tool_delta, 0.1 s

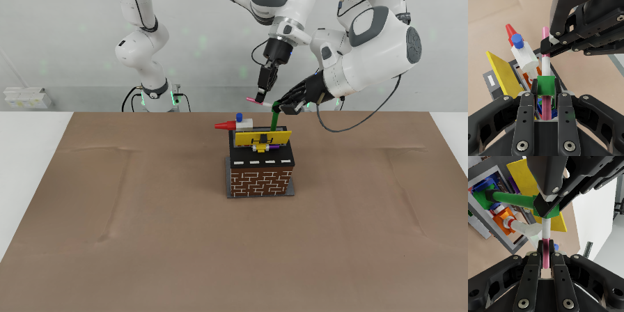R 79 544 622, -34 70 -62, -30 -71 -64, 11. L 132 543 589, -63 72 28, 43 3 90, 23. Camera 876, 1 80 60, 100 -1 0

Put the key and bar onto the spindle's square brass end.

R515500499499504500489 L499499502500500500477
